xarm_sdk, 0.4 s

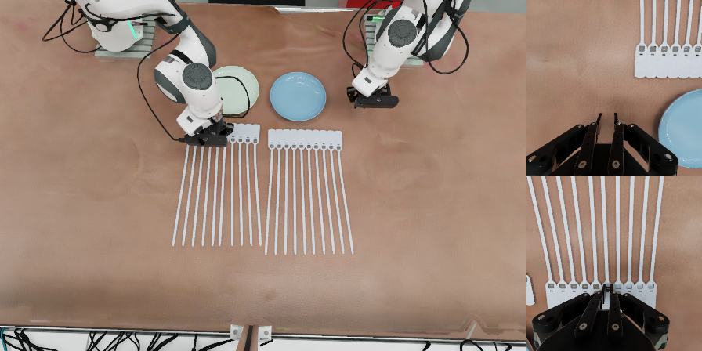R 396 -134 23, -2 0 -100, -4 -100 0, 11. L 269 359 41, -1 0 -100, -1 -100 0, 27. Camera 860 20 1022, -31 1 -95, -2 100 1
right.set_servo_cartesian([395.8, -133.7, 22.9, -180.0, 0.9, -2.2])
right.set_gripper_position(110)
left.set_servo_cartesian([269.3, 358.7, 41.0, -179.8, 0.5, -0.6])
left.set_gripper_position(263)

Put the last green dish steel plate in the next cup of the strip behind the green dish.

right.set_servo_cartesian([396.2, -130.7, 18.2, -180.0, 0.9, -2.1])
right.set_gripper_position(108)
left.set_gripper_position(256)
